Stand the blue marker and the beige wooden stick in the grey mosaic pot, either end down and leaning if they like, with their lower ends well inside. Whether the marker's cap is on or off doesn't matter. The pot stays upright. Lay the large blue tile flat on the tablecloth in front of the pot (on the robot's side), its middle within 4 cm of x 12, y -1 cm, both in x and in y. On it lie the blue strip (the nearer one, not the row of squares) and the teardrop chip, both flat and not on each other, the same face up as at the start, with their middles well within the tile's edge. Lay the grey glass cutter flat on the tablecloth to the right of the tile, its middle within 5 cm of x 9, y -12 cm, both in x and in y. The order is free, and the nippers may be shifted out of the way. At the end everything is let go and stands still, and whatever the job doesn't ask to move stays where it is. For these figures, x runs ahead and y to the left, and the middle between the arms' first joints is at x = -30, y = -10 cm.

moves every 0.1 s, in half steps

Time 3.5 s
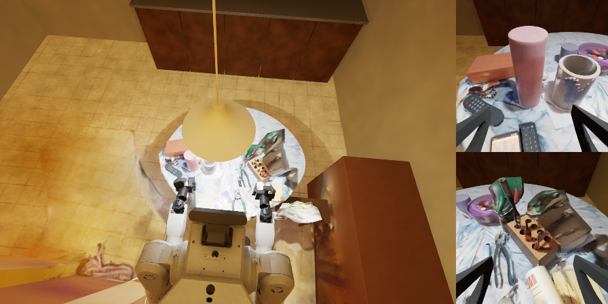C564 R565813347505535593600502493089e550805189 L443814358507535594600500493090e438805198

R486508499488490498500
R474516497478478496500
R470516498474472495500
R474510499475474493500
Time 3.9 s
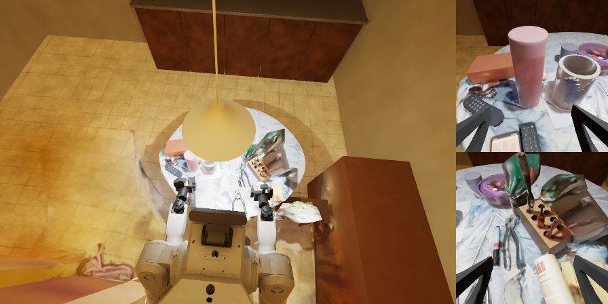C564 R560818346494550587600501507089e558806191 L443814358507535594600500493090e438805198

R474510499475474493500
R467510500475472493500
R471512500475472493500
R475512501475474493500
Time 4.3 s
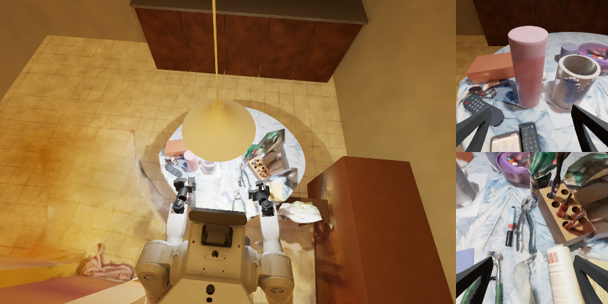C564 R553821345480565573597501526089e572806199 L443814358507535594600500493090e438805198

R464520499477480491500
R451532499478484489500
R443542491476484485500e737422620
R431558486469482484500e723418650
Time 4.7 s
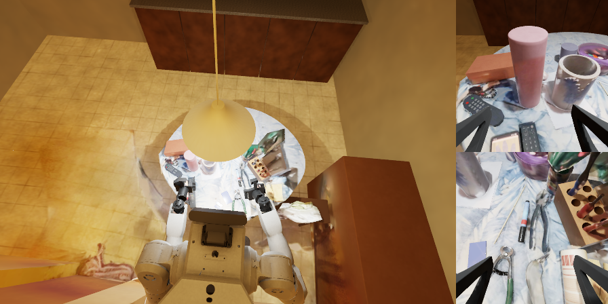C564 R544823345475570566594503533089e591803208 L443814358507535594600500493090e438805198

R424568483462482478500e709414682
R429572480460480476500e685414698
R429580478457480471500e658414713
R431586476453480468500e629416725
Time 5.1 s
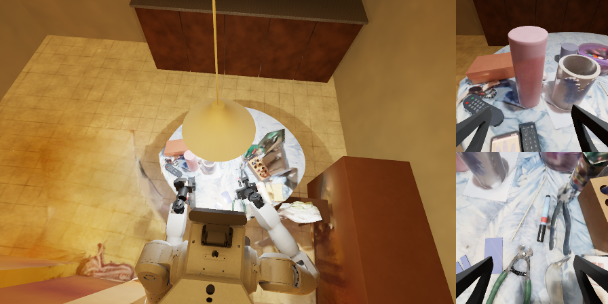C564 R533826345471576559592504540089e605799222 L443814358507535594600500493090e438805198

R432590474451480468500e605416731
R426596473450484466489e577420739
R422600472446486463489e548430744
R416604473445488461495e519438746
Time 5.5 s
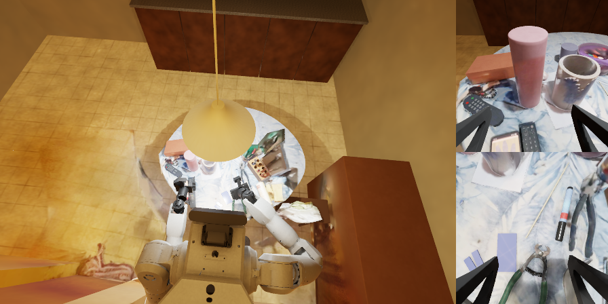C564 R523831344471582548589506544077e611796238 L443814358507535594600500493090e438805198

R413610475443490458500e492450739
R417612476445492459500e496420766
R423608479447492459500e502370812
R432598483451494460500e499352816
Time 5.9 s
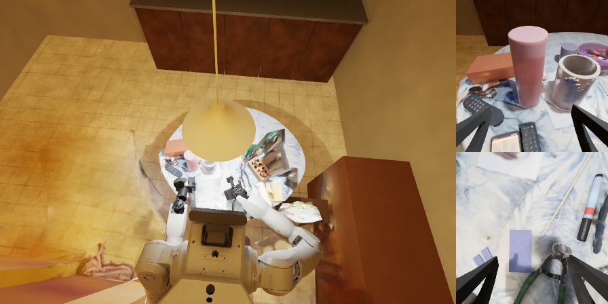C564 R514838342473589537588508546078e612793253 L443814358507535594600500493090e438805198

R452600484457496461500e497352793
R474602487463498460500e498354771
R494602491467500461500e498358748
R511600496471502462500e497364722
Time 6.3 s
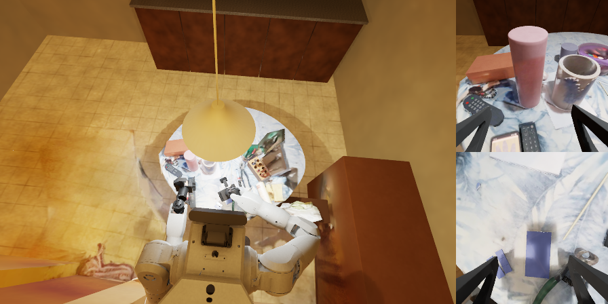C564 R504844340473592528586510549078e612787270 L443814358507535594600500493090e438805198

R526594501477504463500e498374697
R535586507480504466500e497386671
R542578512486506469500e496400644
R544568517489506471500e496416615
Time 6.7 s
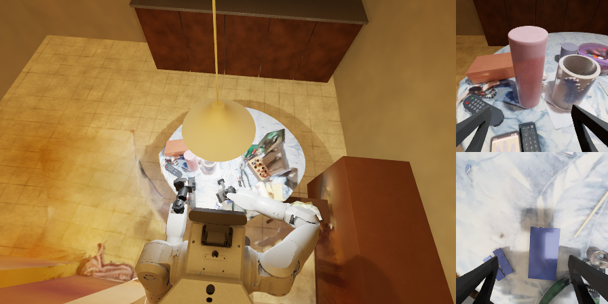C564 R503851338479596521587508549078e611780283 L443814358507535594600500493090e438805198

R541552520494506478500e495434589
R534532523497504483500e496450562
R522512523502504490500e497470538
R505496517
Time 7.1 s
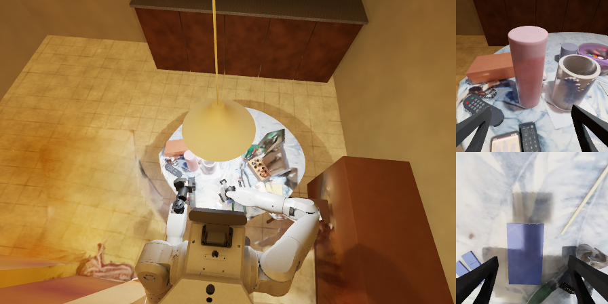C564 R508858341489598519588501547078e611772293 L443814358507535594600500493090e438805198

R496492511
R495498497
R495500495
R495500495
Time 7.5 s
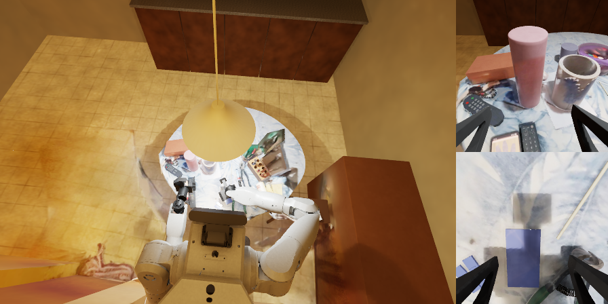C564 R508857342489597520589500547078e611772293 L443814358507535594600500493090e438805198

hold
hold
hold
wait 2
R496512499
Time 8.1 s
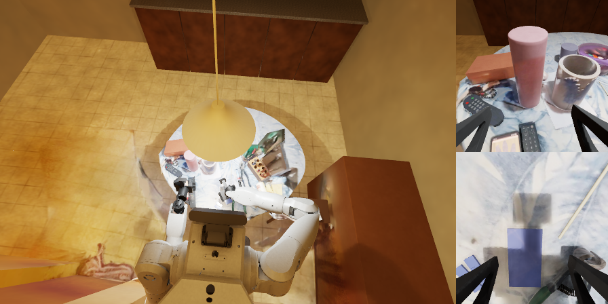C564 R508857341489597520588501547078e611772293 L443814358507535594600500493090e438805198

R492520498
R487524493
R491522496
R494518499498502500500
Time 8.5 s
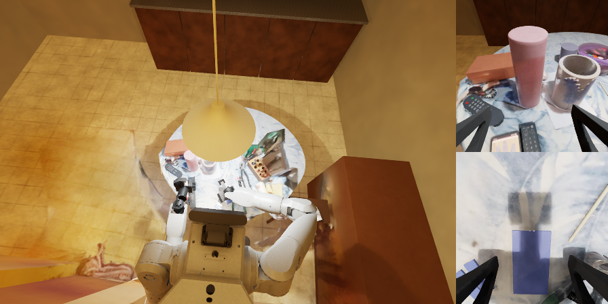C564 R506861340489597520588501547078e608774293 L443814358507535594600500493090e438805198

R498516500
R498514500
R500514500e496514487
R500516500e496516487
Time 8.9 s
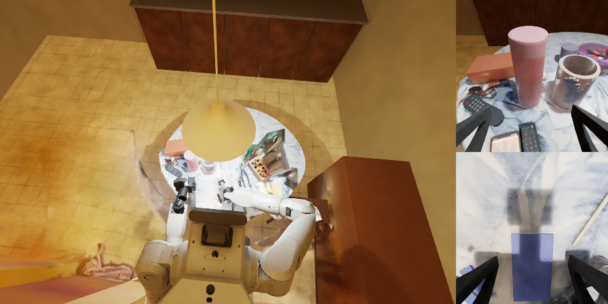C564 R505863340489597520589501546078e607776293 L443814358507535594600500493090e438805198

R501514496
R501508496
hold
hold
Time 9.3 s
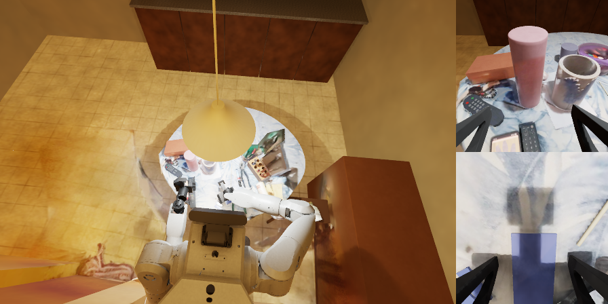C564 R505865339489597520589501546078e607777292 L443814358507535594600500493090e438805198

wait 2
R500504500
R500506500
R500508500
R498510500
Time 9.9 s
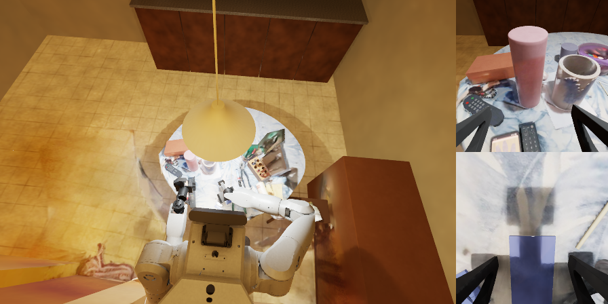C564 R505865340489597520589501546078e606777292 L443814358507535594600500493090e438805198

R498508500500502502465
R500506500500502502465
R506504501502502498478
R509504504503502496494
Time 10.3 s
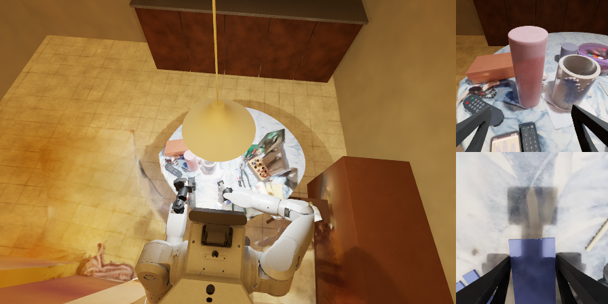C564 R503865339486597519588503547049e606778292 L443814358507535594600500493090e438805198

R511504504503502496494
R511504504503502496494
R507498504503502496504
R503492505
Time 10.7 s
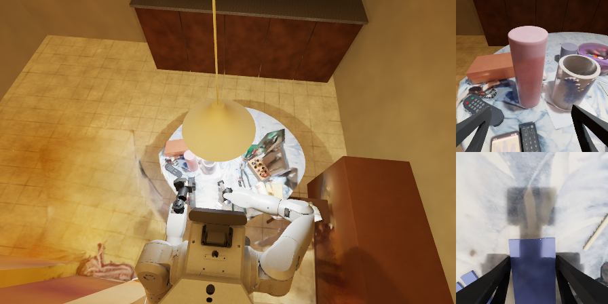C564 R504865340488597520589501546049e606778292 L443814358507535594600500493090e438805198

R491494504
R477494504
R473464505
R466432506
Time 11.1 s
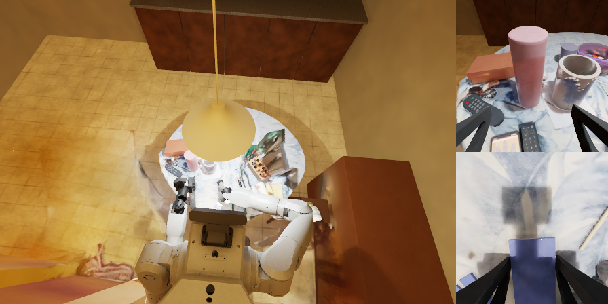C564 R503863340491598520590499544049e605778293 L443814358507535594600500493090e438805198

R475444503
R481468502499496506500
R492494498
R493500493
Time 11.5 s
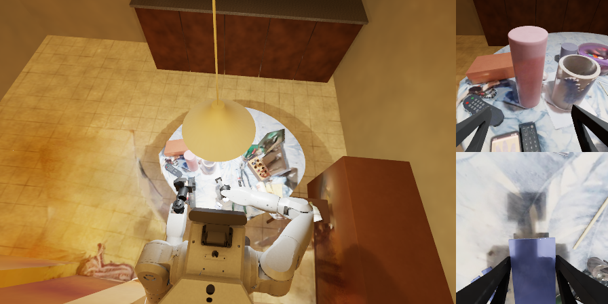C564 R501857342490597521589500545049e604777294 L443814358507535594600500493090e438805198

R493500493
R491498492
R495498495
R496498497
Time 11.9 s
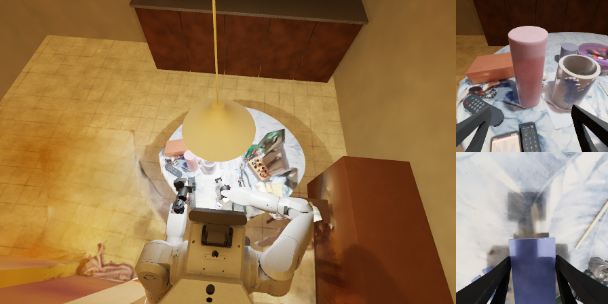C564 R500857342489597521589500545049e604777295 L443814358507535594600500493090e438805198

hold
R469502510500496500500
R443506521500492500500
R426506526500490502500
R420500525502488502500e437496549
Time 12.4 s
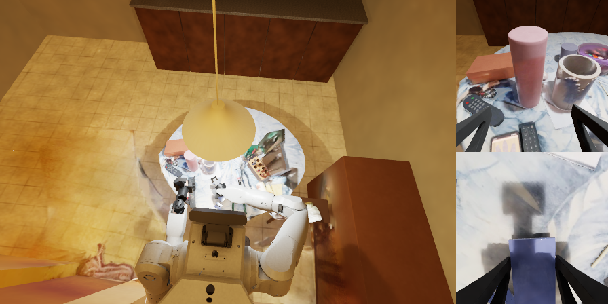C564 R492859344488598518587501550049e597778298 L443814358507535594600500493090e438805198

R434500526502490500500e444490546
R445498530502492500500
R456496528
R473498515502496500500
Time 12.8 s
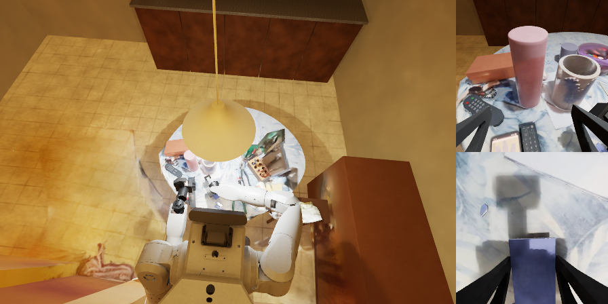C564 R482860348487597518584501554049e588778304 L443814358507535594600500493090e438805198

R484508507
R493516507e488496510
R496520507e488496508
R493514507
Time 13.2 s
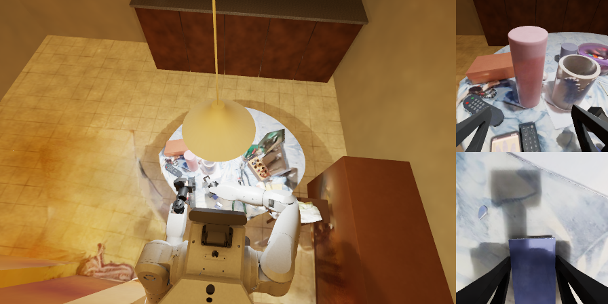C564 R481863348487598517583501555049e586778306 L443814358507535594600500493090e438805198

R488508508
R489508506
R493506505
R495506503
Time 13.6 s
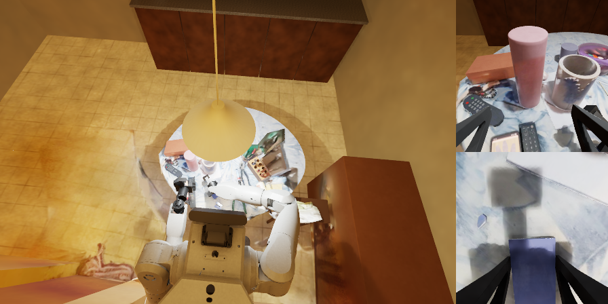C564 R480864349487597518584501555049e584778306 L443814358507535594600500493090e438805198

R495508503
R497506504500500500514
R496502501500500500513
R496500499500498502510
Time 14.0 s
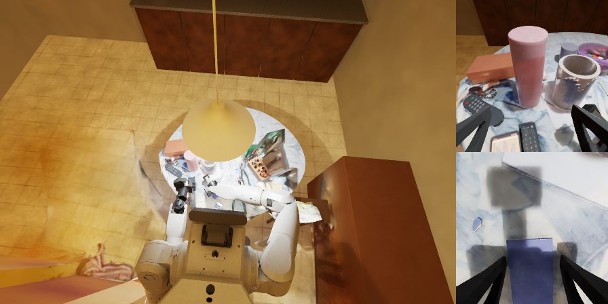C564 R480865350488597519584500555060e584778306 L443814358507535594600500493090e438805198

R495500497
hold
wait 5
R500478502
R500456500
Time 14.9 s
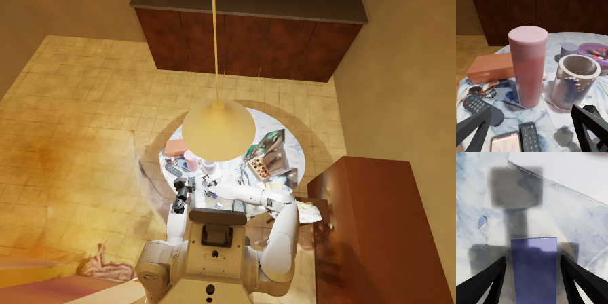C564 R479864349486597518583502556061e585777306 L443814358507535594600500493090e438805198

R507452473502486500500
R517458456504472503500
R524474460502476500500
R531482457500476498500
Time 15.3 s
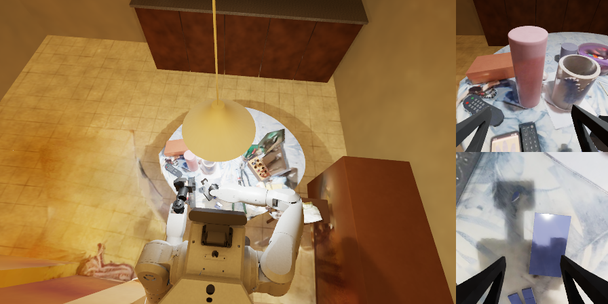C564 R480857341482597516574503568061e591774306 L443814358507535594600500493090e438805198

R525478448502468500500
R517478454500474502500e537490487
R522476462504476501469e538492483
R523478454504472501469
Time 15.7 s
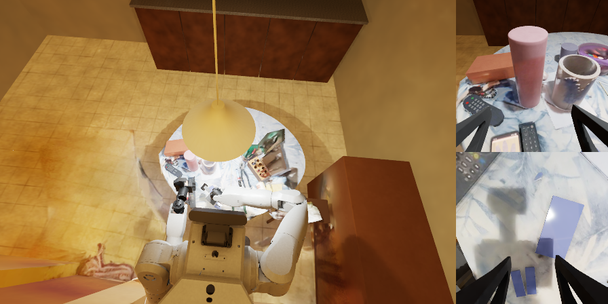C564 R482853334478596516561501579049e597772305 L443814358507535594600500493090e438805198

R523488445498476500481
R521486457500476500500
R517486467504474501500e529488489
R518484471504478503500e529490487
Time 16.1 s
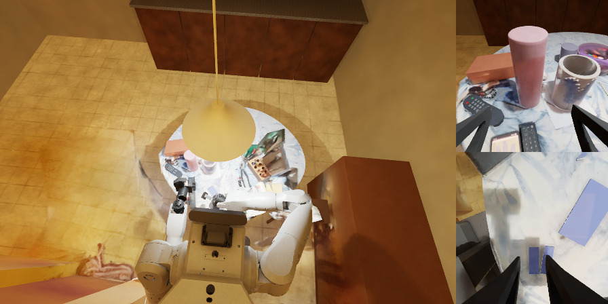C564 R485850321474596510542502591028e602768304 L443814358507535594600500493090e438805198

R516506483502490500500
R513524488
R506524501
R499518504e500522482
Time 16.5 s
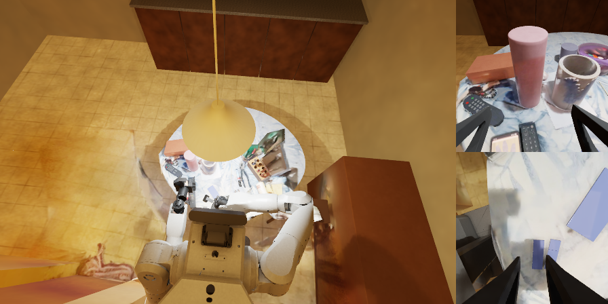C564 R487854318474596509539502592028e604769302 L443814358507535594600500493090e438805198

R498516502e498524477
R501520494
R506522491
R504516501
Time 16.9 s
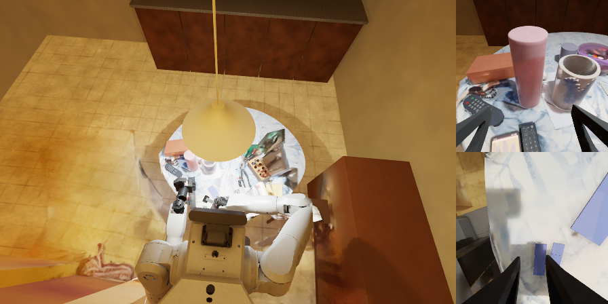C564 R487857318474596508539503592028e604772300 L443814358507535594600500493090e438805198

R501510504
R499504504e500512488
Re500512488
hold
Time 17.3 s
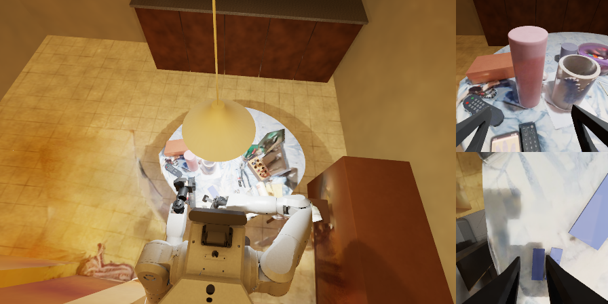C564 R486857318473596509539502592028e603773299 L443814358507535594600500493090e438805198

R505504497
R504500503
R503500505
hold
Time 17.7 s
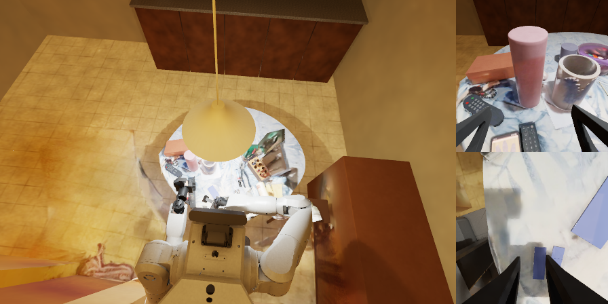C564 R486858318473596509539502592028e603774299 L443814358507535594600500493090e438805198

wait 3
R499510506500502500496
R496518509500504498500
R494520509498506498500
R489516502
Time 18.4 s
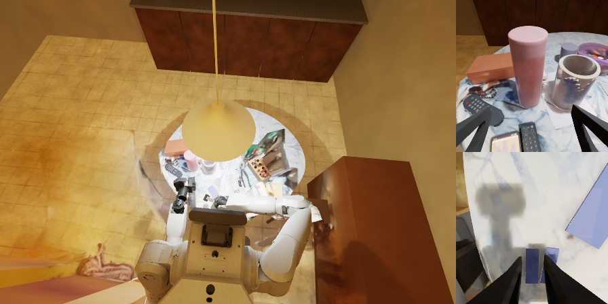C564 R487861320476597509542502591024e602775298 L443814358507535594600500493090e438805198

R488514500500504502500
R491514502500504500500e490518488
R494510501
R493510496
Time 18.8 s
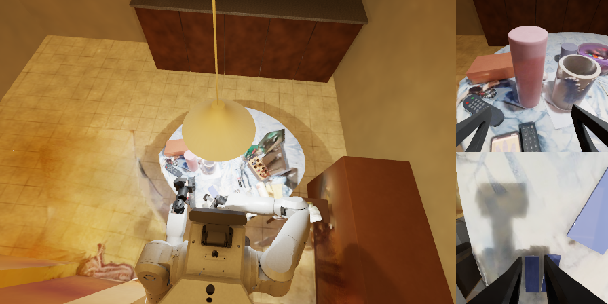C564 R486863321476597509544502590024e601777297 L443814358507535594600500493090e438805198

R493512496
R494508499
R494502499
R495498497
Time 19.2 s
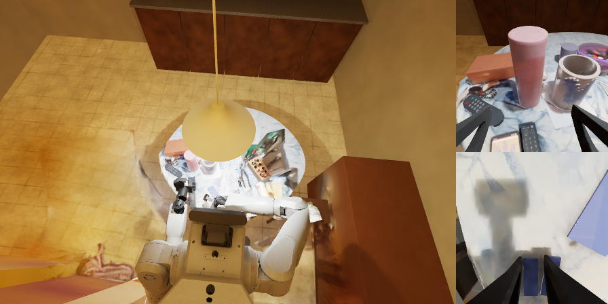C564 R487865321476597510544502590024e600777297 L443814358507535594600500493090e438805198

R495498497
R495498497
R495498497
R494498499
R496500499
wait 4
R499502496
R497504493
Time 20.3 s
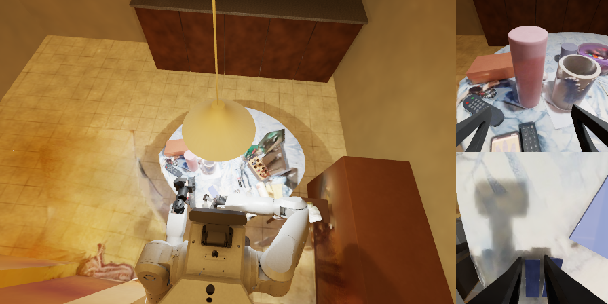C564 R486865321476597509544502590024e600778297 L443814358507535594600500493090e438805198

R499502496
hold
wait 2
R502502502
R504506501
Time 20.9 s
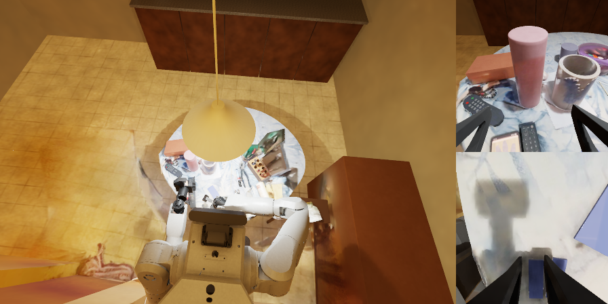C564 R486865320476597509544502590024e600778297 L443814358507535594600500493090e438805198

R506506501
R508508500
R511506498
R513506494e511506484
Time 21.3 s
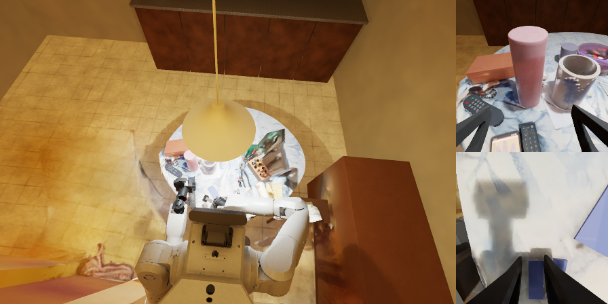C564 R486865320475596510543502590024e600778297 L443814358507535594600500493090e438805198

R513506494e509508484
R514512491
R511508494498502498487
R511508496498502498487
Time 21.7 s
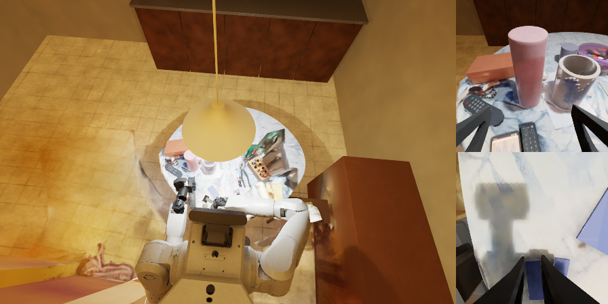C564 R486865319474596510544503590018e601779295 L443814358507535594600500493090e438805198

R511508498498500498493
R512508500
R512508500
R510506500
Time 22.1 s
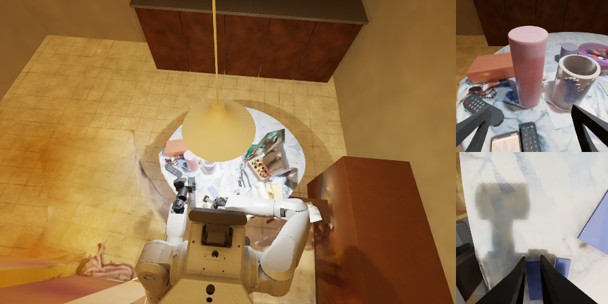C564 R486865319473596509544503590016e602779294 L443814358507535594600500493090e438805198

R510472500500502498506
R510436500
R502446498
R482466498
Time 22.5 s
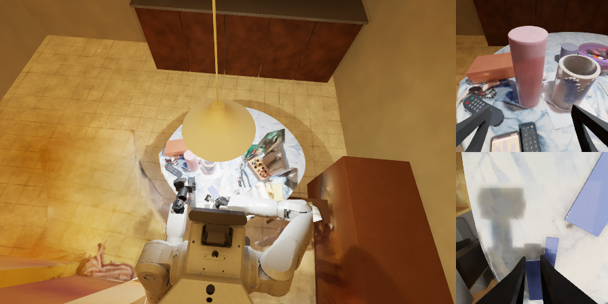C564 R490859319477597510545502589016e605778293 L443814358507535594600500493090e438805198

R480486498
R482490498
R482490498
R482488498
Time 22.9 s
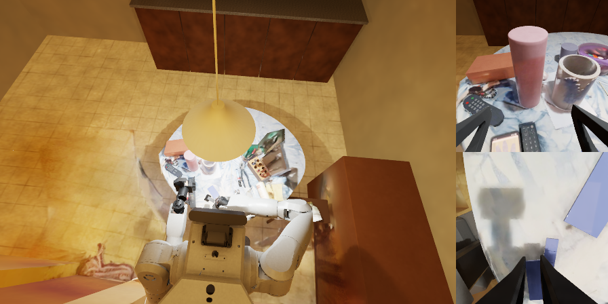C564 R489859319477597510545502589016e605777293 L443814358507535594600500493090e438805198

R484490499
R490494498
R496498499
hold
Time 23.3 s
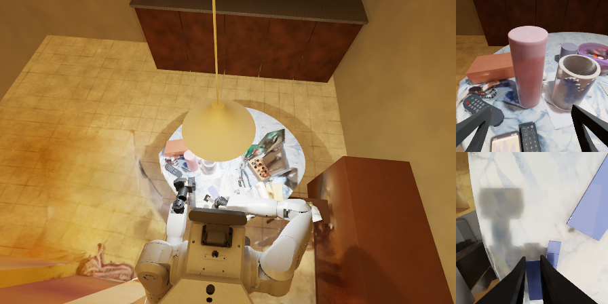C564 R488859319476597510545502589016e604778294 L443814358507535594600500493090e438805198

hold
hold
R495500527500512500500
R488500553500526500500
R484502572502534498500
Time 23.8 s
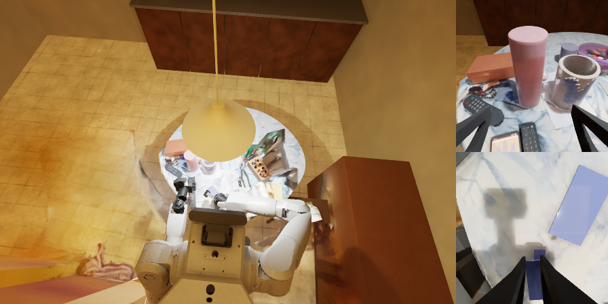C564 R487857327477596513555501584016e602779294 L443814358507535594600500493090e438805198

R482508560498532500500e464510517
R480510551498532502500e464500528
R480504559500530500500
R487492557504520499500
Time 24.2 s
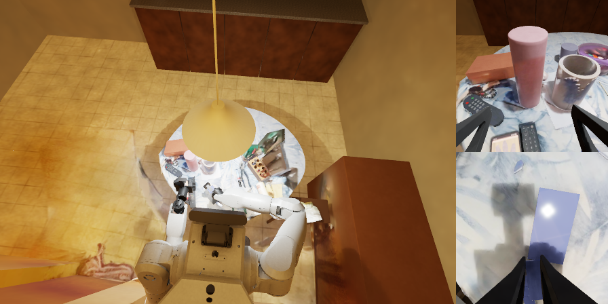C564 R484858338481597517571502570016e595781296 L443814358507535594600500493090e438805198

R488500538502518500500e478490526
R492508531498520500500e480486529
R491504537500518500500
R492494539504514501500
